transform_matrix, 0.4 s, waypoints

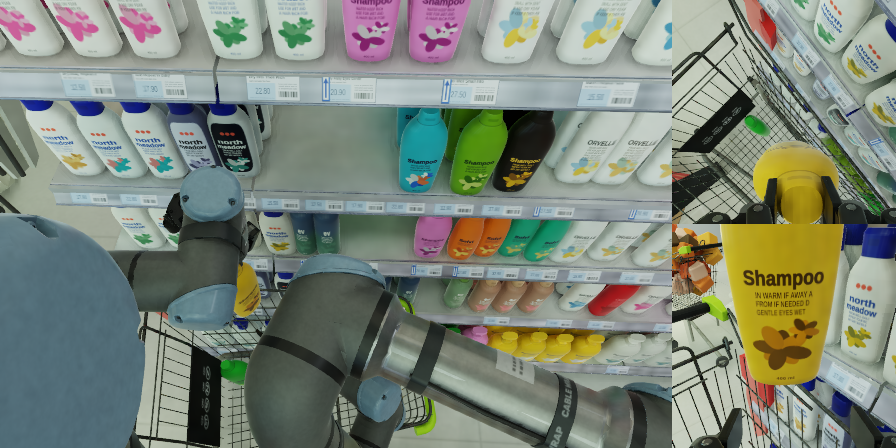R 404 179 -200, 56 75 -35, 80 -60 0, 76. L 433 232 -16, 14 16 -98, 81 -58 2, 33. Camera 72 1 749, 52 5 -85, 5 -100 -2
right matrix: 0.213 0.799 0.562 0.404 0.278 -0.601 0.749 0.179 0.937 -0.004 -0.350 -0.200; gripper: 0.076
left matrix: 0.566 0.813 0.137 0.433 0.797 -0.582 0.161 0.232 0.210 0.019 -0.977 -0.016; gripper: 0.033

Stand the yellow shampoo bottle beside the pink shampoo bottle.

right matrix: 0.205 0.806 0.555 0.400 0.273 -0.592 0.758 0.185 0.940 -0.004 -0.342 -0.198
left matrix: 0.566 0.813 0.137 0.433 0.797 -0.582 0.161 0.232 0.210 0.018 -0.977 -0.016; gripper: 0.000
